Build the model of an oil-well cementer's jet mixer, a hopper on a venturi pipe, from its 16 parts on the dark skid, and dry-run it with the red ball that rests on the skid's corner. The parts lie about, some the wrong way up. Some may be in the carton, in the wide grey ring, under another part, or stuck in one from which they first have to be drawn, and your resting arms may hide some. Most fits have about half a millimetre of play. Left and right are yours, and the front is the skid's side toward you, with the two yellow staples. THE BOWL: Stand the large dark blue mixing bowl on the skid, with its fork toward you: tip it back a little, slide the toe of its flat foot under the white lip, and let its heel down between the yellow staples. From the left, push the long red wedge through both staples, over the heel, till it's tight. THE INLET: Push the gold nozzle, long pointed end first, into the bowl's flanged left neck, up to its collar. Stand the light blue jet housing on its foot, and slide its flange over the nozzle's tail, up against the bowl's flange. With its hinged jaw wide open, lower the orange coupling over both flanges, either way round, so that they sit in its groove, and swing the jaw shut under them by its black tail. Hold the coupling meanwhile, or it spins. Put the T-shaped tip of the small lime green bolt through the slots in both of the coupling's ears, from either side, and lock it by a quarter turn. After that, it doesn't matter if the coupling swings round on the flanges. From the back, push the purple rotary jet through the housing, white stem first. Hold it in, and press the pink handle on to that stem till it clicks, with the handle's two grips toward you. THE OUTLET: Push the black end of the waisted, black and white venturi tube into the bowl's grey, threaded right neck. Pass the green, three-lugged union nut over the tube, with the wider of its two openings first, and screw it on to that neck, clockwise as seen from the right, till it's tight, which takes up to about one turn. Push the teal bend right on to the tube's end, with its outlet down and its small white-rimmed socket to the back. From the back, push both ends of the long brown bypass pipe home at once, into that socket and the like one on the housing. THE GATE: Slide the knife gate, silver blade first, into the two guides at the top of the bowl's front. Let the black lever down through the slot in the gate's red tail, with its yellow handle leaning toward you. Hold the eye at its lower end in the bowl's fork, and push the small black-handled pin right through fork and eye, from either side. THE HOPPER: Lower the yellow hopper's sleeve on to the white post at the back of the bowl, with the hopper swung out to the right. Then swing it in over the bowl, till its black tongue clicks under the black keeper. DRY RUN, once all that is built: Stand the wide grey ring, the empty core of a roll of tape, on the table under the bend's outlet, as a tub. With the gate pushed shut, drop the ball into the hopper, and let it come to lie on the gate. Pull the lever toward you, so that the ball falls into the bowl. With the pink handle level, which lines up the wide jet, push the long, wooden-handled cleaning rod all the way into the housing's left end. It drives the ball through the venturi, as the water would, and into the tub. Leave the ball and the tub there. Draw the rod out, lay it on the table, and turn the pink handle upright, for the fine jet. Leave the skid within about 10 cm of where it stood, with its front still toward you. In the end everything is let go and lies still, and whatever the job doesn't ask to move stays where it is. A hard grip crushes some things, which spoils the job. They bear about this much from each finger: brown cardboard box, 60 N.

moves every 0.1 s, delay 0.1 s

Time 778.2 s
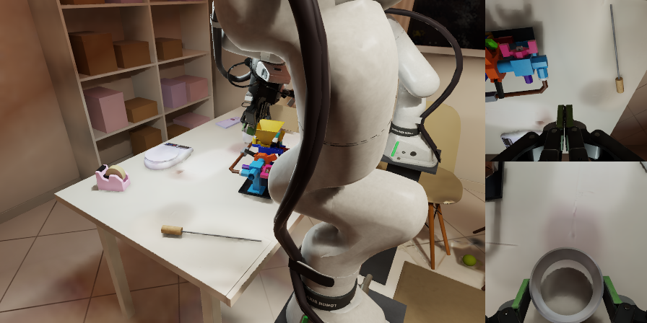C529 R505647593468570436411500545078e605527581 L504588464479598501461493408000e519493347

hold
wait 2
R511501491501499500490
R523501482501498500490
R534501474501497500490
R527500481502497501490
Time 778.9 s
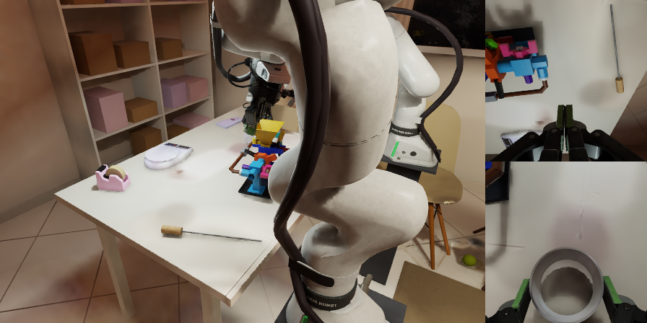C529 R508647589469570435410501544078e606525581 L504588464479598501461493408000e519493347

R530499480503497501490
R532499480504497501490
R537501476504497501490
R529501482504498501490
R530501481504497502490
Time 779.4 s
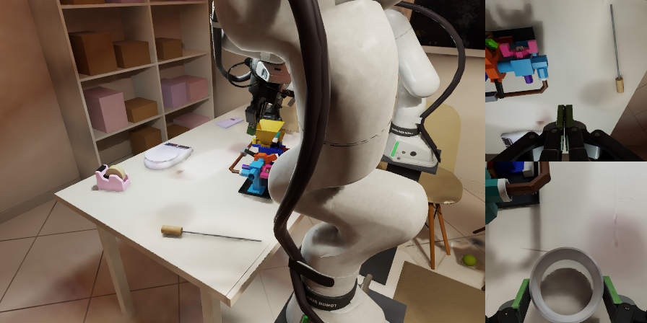C529 R520646580473569433409503540078e611518579 L504588464479598501461493408000e519493347

R532501479504497502490
R536502476504497502490
R527502483504498502490
R525502480503499502490
R524503476503499502490
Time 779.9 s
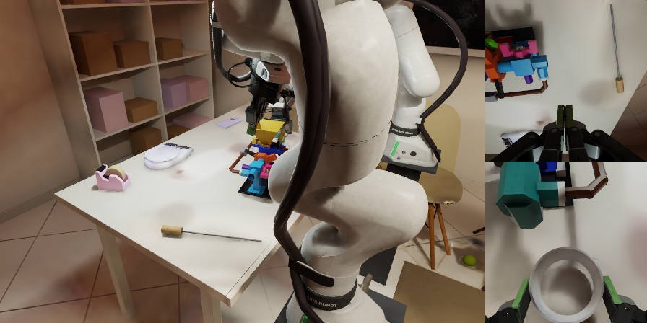C529 R532647572476570433407503536078e617512576 L504588464479598501461493408000e519493347

R522504475503499503490
R514504475503500503490
R504502476503501503490
R495501478503501503490
R489501479503502503490
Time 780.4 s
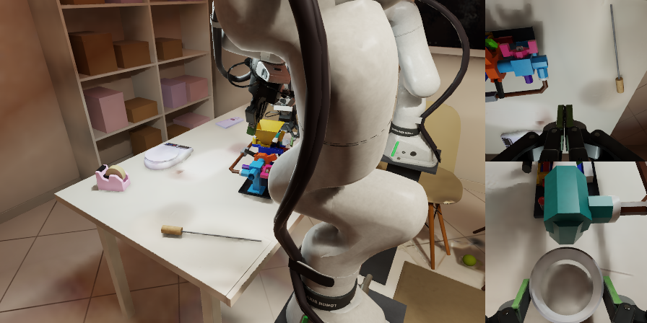C529 R540648561478570432406503533078e620509573 L504588464479598501461493408000e519493347

R486501481503502503490
R486502483503502502490
R488502487503503502490
R489502493502503501490
R490502495502504501490
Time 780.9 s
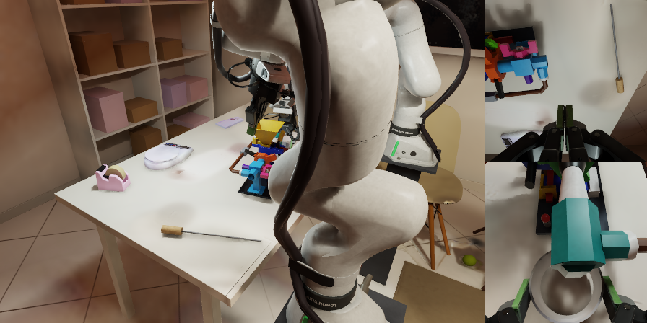C529 R538647553479570432405502532078e620508571 L504588464479598501461493408000e519493347

R490502496502504501490
R489502496502504501490
R489502494502503501490
R488502493502503501490
R488502495502504501490
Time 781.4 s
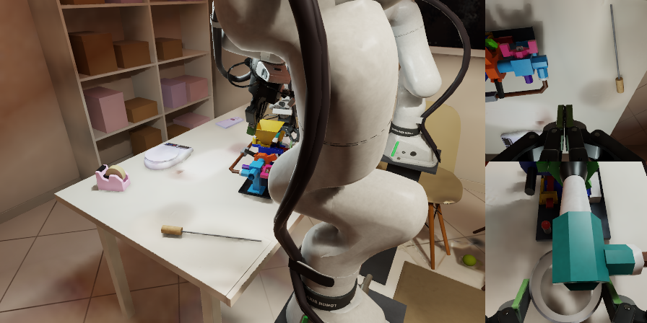C529 R537647550478570432405502532078e620508570 L504588464479598501461493408000e519493347

R489503498502504501490
R489503501502504501490
R490503503502504501490
R490503503502504501490
R490503503502504501490
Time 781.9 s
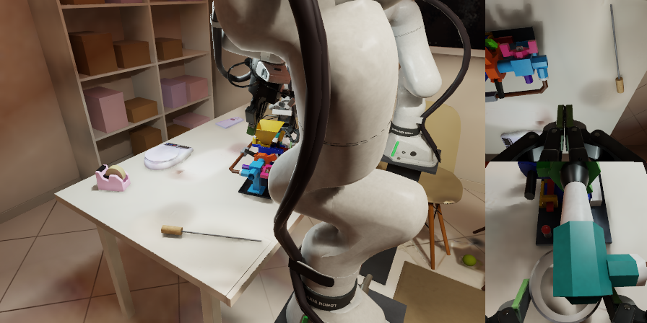C529 R536647548478570432405501532078e620508569 L504588464479598501461493408000e519493347

R492502502502503501490
R494502502
R496502502
R498501502
R499502503
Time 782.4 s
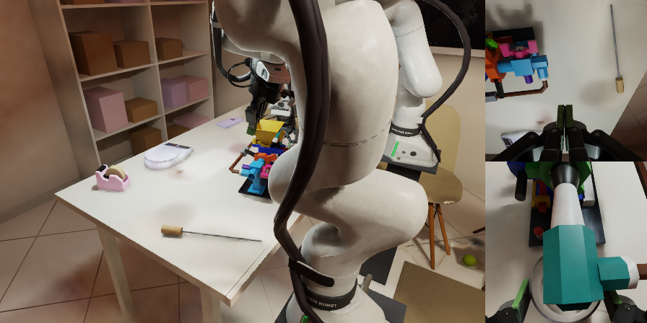C529 R534647548475571434406500535078e619508568 L504588464479598501461493408000e519493347

R499502502
hold
hold
R500502499
R500502499
hold
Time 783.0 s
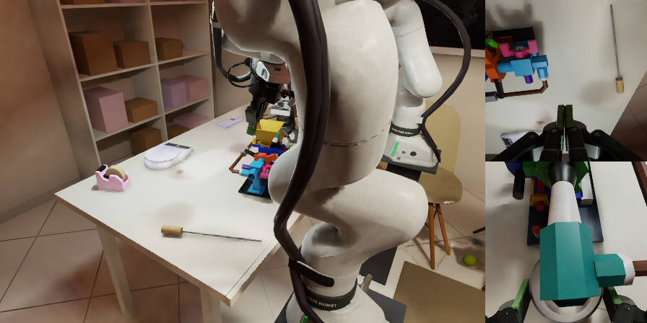C529 R534648549475572435407500536078e619508568 L504589464479598501461493408000e519493347

hold
hold
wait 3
R501501500
R501504499499501501490
R501506499
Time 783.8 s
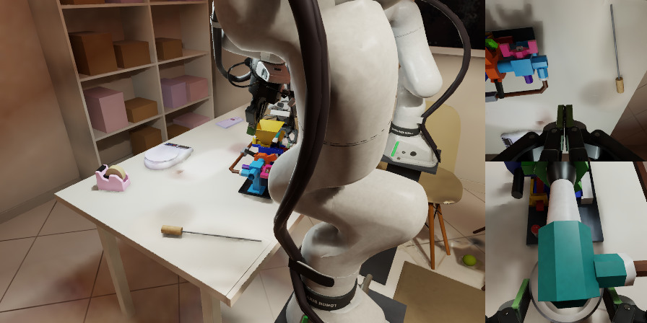C529 R534648549475572435407500536078e619509568 L504589464479598501461493408000e519493347

R501508499498502501490
R502506500
R501504500
R501502500
R502502500
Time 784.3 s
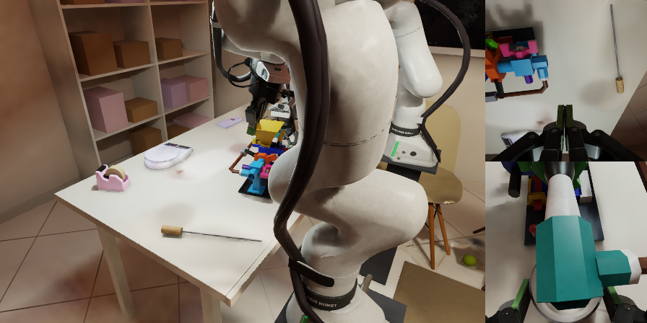C529 R534650549473571434407500537078e618509568 L504589464479598501461493408000e519493347

R502502501
R502502501
R502502501
R502502501
R502502500
R502502500
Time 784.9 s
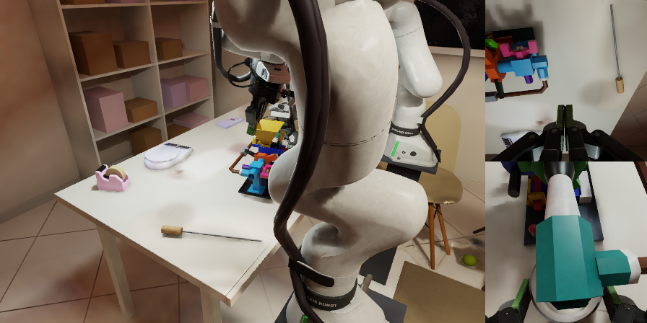C529 R534650549473570434407499537078e618509568 L504589464479598501461493408000e519493347

R500500500
hold
hold
hold
R500500500500500500514
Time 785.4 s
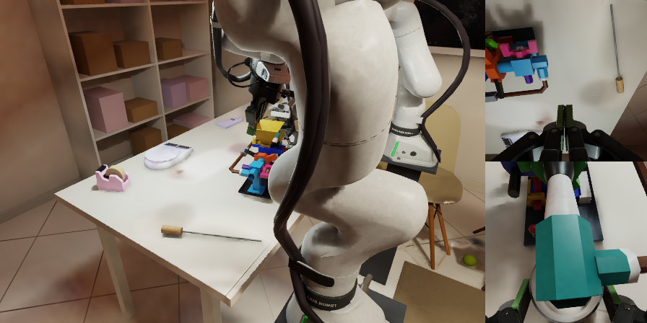C529 R534650549473570434407500538078e618510569 L504589464479598501461493408000e519493347

R500500500500500500509
R500500500500500500509
hold
R498497499
R497495499
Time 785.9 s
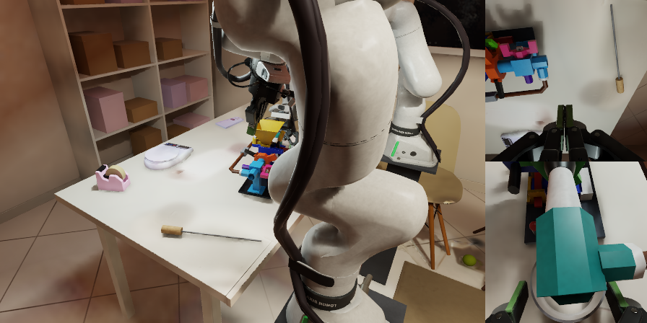C529 R534651549473570434407500538086e617510569 L504589464479598501461493408000e519493347

R497495499
R498495499
R499496499
R500497499
R501497500
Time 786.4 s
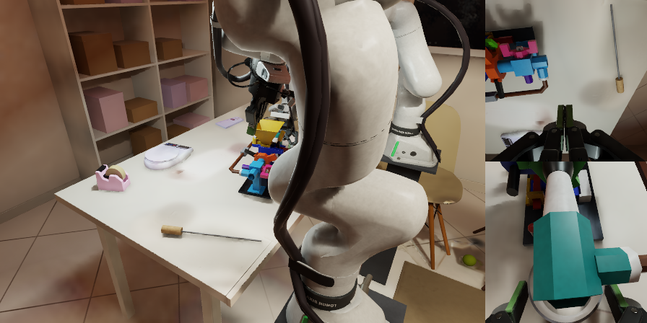C529 R533650549473570434407500537086e617510569 L504589464479598501461493408000e519493347

R503492505
R505487510
R510478520
R516470528
R519472525
R520469528500501494500 L508499504502494501535
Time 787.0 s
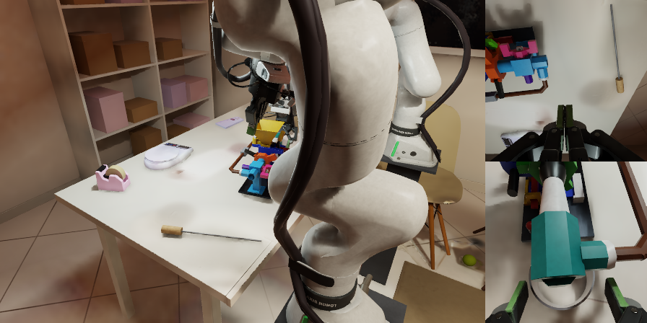C529 R533645554471570435407497538086e621507570 L504589464479598501461493408000e519493347

R520468528501502490500 L516498508505488503535
R518470527502502488500 L521497511505486503533
R517467528502503487500 L525496512506483504523
R518467530502503486500 L526497513506482505514
R517469529502503487500 L523497512505482505500
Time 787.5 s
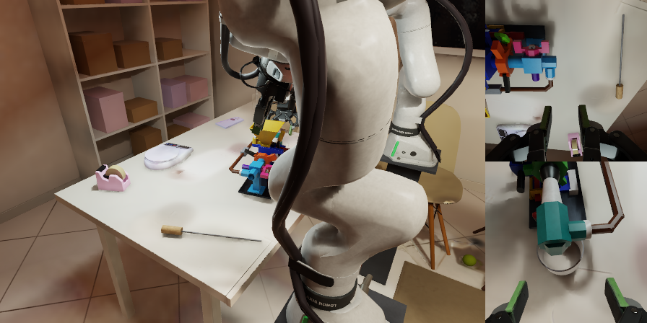C529 R536635564475574437408503539086e628502571 L509588466477597504472497404031e520492348

R515468531502503487500 L523496513505481505500
R514468532503504486500 L523495514506480505500
R513471530503504486500 L521495513505482504500
R512470532503504486500 L523495513505481504500
R512469533503504486500 L523495513505480504500
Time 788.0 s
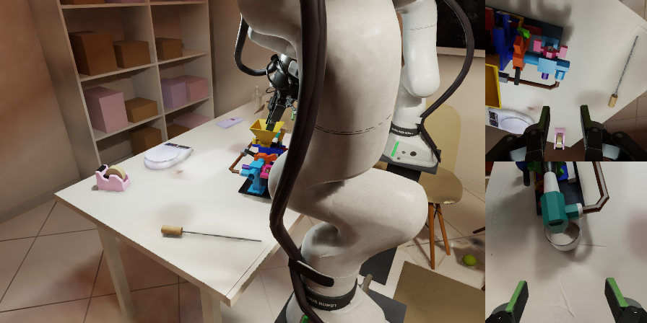C529 R541623577484579441411515543086e636498572 L519586471470595506496505400036e525491353

R511471532503504487500 L522496512505481504500
R512470533503504486500 L523496512505481504500
R512469534504504486500 L524496512504480504500
R511472532504504486500 L522496511504481503500
R508481523503503490500 L525496514505478504500
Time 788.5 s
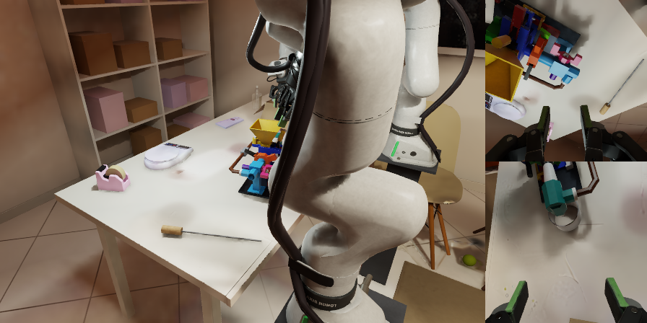C529 R544611588493583445416524548086e640496573 L527585477464593508517515403036e530490359

R506490513501502493500 L527496516506476504500
R506498506501501494500 L530497519508473504500
R506501504501501495500 L532498522508472504500
R505501503501501495500 L531499525509472505500
R504501503500501496500 L530500526509472505500
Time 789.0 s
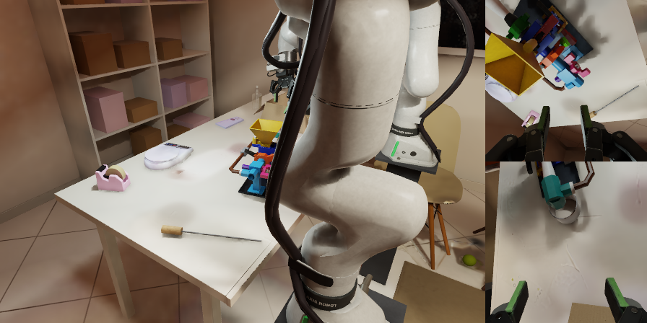C529 R545607592496584447418527550086e640496574 L537583484458590509543528414036e537490367

R503501503500501497500 L529500528510472505500
R501501503 L528500529510473505500
R500502502 L526500530511473504500
R499502500 L525500531511473504500
R498502499 L523500532512473505500
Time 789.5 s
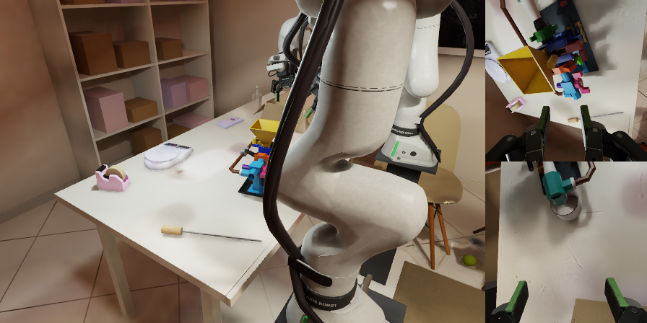C529 R546607593497585447419529551086e640496574 L547583495450586509565544438036e547492379

R498502499 L521500534512473505500
L520501535513474505500
L518502537514474505500
L514505535515474505500
L511507534515475504500
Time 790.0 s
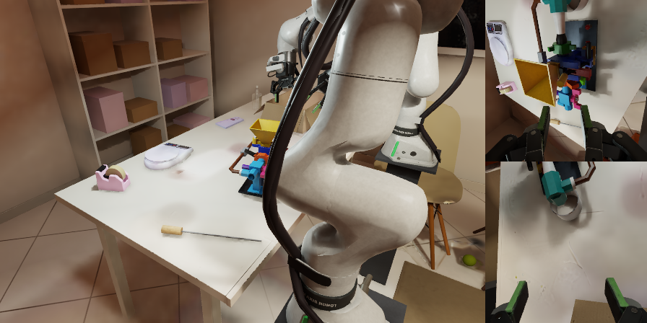C529 R545608593498585447419530550086e640497574 L554583508443582508577557470036e556498391

L506512530516476504500
L502516526517476504500
L498522520518477504500
L496527516519478504500
L493533514520479504500
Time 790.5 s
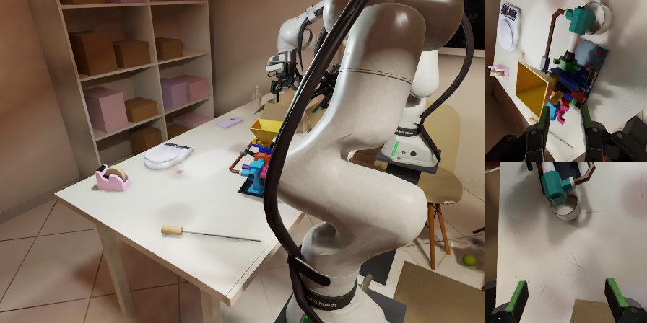C529 R545608593498585447419530551086e640497574 L557589517437577509577563506036e563505401

L492536512521479503500
L490539510521480503500e508514515
L489540508521480503500e507514515
L489542506522481502500
L489543505522481501500
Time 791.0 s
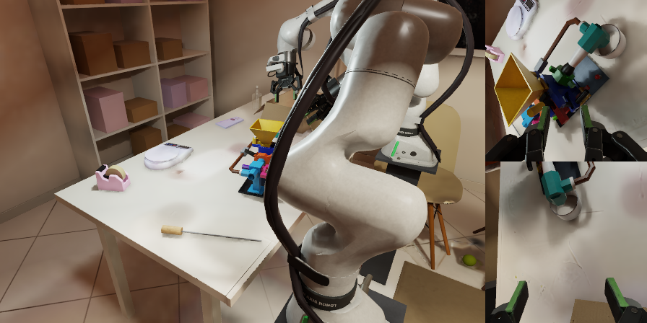C529 R545608593498585447419530551086e640497574 L554602522429570513568561541036e569511406

L488543504522481501500
L487542504522480501500
L487542504522480502500
L488541505522481502500
L489541506522481503500
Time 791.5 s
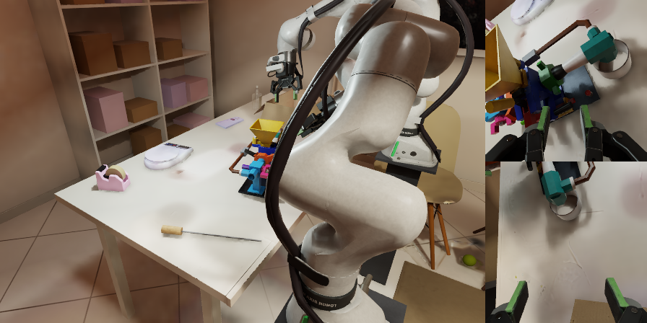C529 R545608593498585447419530551086e640497574 L551615523425564514554549568036e573517411

L490540508522481503500
L490540510522481503500
L490541511523480503500
L490540511521481502500
L491537510519483501500
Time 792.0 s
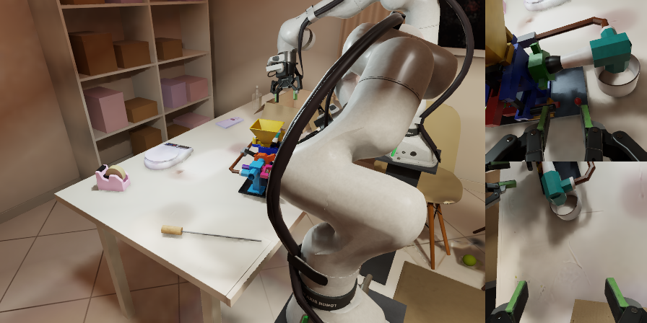C529 R545608593498585447419530551086e640497574 L548631525418556513533527591036e579528417

L493532507516484500500
L495523504511488499500
L496519503508489499500
L496516501507489499500
L496516499507489499500
